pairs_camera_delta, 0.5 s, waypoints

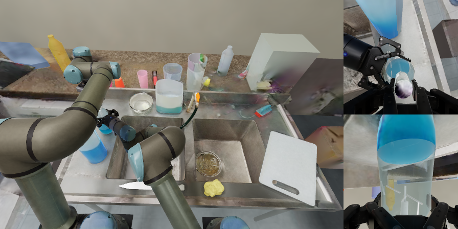R -448 -4 1049, -74 -34 58, -66 51 -55, 83. L -438 -66 988, -7 72 69, -96 -25 16, 33. Camera 951, 3 -63 -77

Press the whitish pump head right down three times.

R: position x=+0 y=+0 z=+0 rotation rx=+0.1 ry=+0.0 rz=+0.0 grip=-40 | L: position x=+0 y=+3 z=+2 rotation rx=-1.0 ry=+9.2 rz=+8.7 grip=-33
